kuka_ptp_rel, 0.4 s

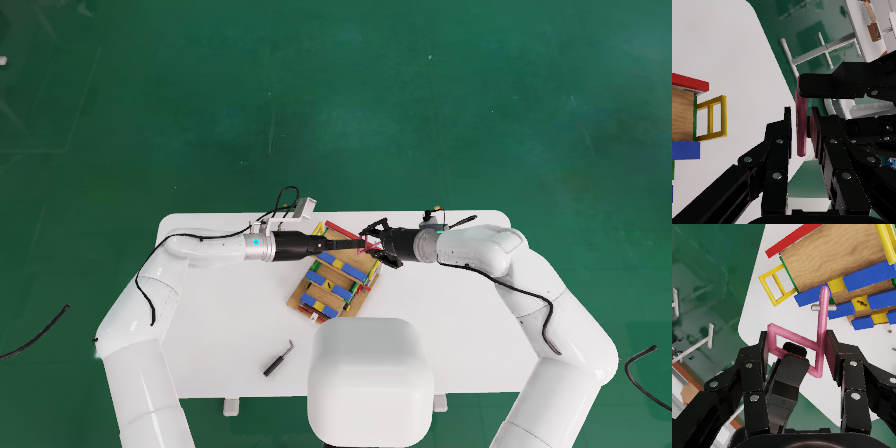R joints -52 57 100 69 -80 -68 -176, 580 -64 367, 40 47 -79, -71 -38 -59, 44. L joints 65 -61 -81 -40 18 60 -62, 575 -43 366, 27 -86 -43, -38 -51 78, 15. Camera 75 8 1393, 47 1 -88, 4 -100 1

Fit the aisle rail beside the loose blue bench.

R: PTP_REL {A1 0.00, A2 0.03, A3 0.02, A4 0.01, A5 -0.04, A6 -0.07, A7 0.08}
R: GRIP(0.0)
L: PTP_REL {A1 0.72, A2 -0.21, A3 -0.46, A4 0.68, A5 -0.44, A6 0.29, A7 0.75}
L: GRIP(0.0)
